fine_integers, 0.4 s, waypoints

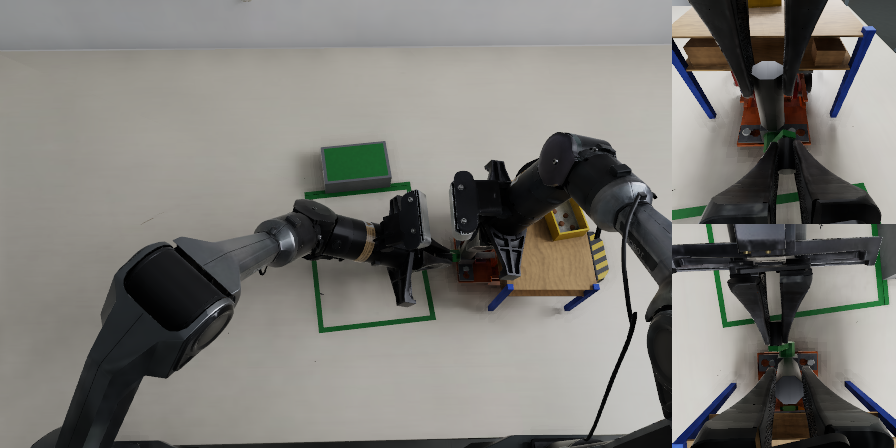R 308 -203 104, 1 28 -96, 100 -2 0, 22. L 297 -161 57, -1 -86 -50, -100 0 1, 13. Camera 3 3 850, 41 -1 -91, -2 -100 0
30827,-20270,10390,-20871,-20508,-3024,2166,29658,-16063,5697,15827,-15829,9025,1275

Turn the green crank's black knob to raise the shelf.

30729,-20245,10378,-20763,-20529,-2985,0,28961,-15897,5286,15877,-15776,9064,0
